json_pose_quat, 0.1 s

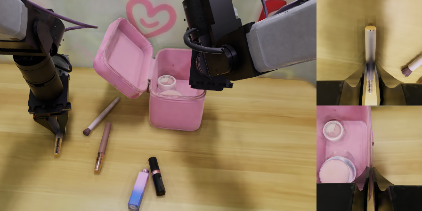R 385 -77 105, 82 -4 -57, -5 -100 0, 5. L 305 237 15, 24 4 -97, 21 -98 1, 13. Camera -92 -4 458, 74 4 -67, 7 -100 1
{"right": {"position": [0.385, -0.077, 0.105], "rotation": [0.010, 0.885, -0.020, 0.465], "gripper": 0.005}, "left": {"position": [0.305, 0.237, 0.015], "rotation": [0.009, -0.986, -0.108, -0.124], "gripper": 0.013}}

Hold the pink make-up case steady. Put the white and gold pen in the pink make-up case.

{"right": {"rotation": [0.009, 0.885, -0.020, 0.465], "gripper": 0.000}, "left": {"position": [0.304, 0.237, 0.020], "rotation": [0.012, -0.987, -0.107, -0.121], "gripper": 0.000}}
